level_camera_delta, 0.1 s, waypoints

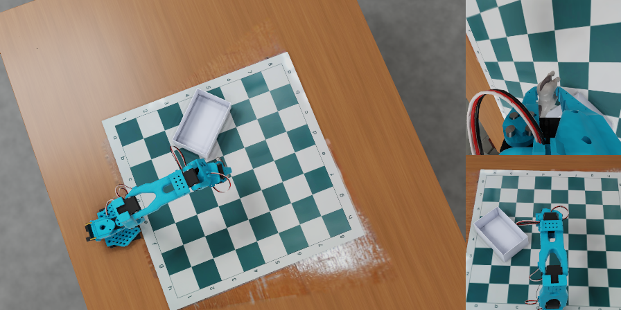R -12 1399 196, 40 89 20, -88 43 -18, 20. Camera 1498, 0 99 17, 100 0 0

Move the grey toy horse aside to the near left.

R402495557500461500494
